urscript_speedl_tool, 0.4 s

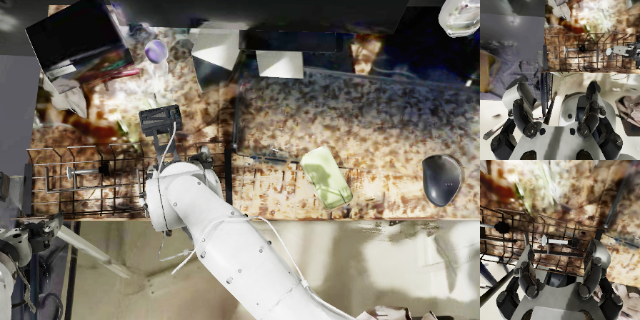R -112 997 311, -14 86 50, 97 3 23, 99. L -341 879 185, -3 76 64, 100 1 4, 100. Camera 1055, 0 95 31, 100 0 0

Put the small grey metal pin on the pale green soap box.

speedl(in_tool([0.022, 0.111, -0.060, -0.13, -0.16, 0.30]), a=5) # right
rq_move(83) # right
speedl(in_tool([0.000, 0.000, 0.000, 0.00, 0.00, 0.00]), a=5) # left
rq_move(43) # left
